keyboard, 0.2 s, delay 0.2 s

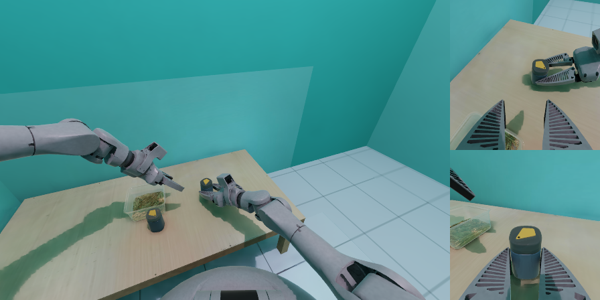R -94 627 624, -63 44 65, 72 1 69, 60. L -219 534 568, 40 82 40, 71 0 -71, 78. Base. Camera 685, -1 54 84, 100 1 0

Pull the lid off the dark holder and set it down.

R> a28 s8 q1 x5
